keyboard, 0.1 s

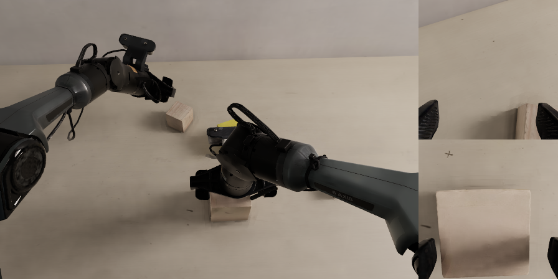R 49 590 277, 1 98 19, 100 -1 3, 99. L -136 575 547, 24 76 60, 93 0 -36, 85. Camera 684, 0 83 56, 100 0 0

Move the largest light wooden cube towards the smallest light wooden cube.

R> f9 w1
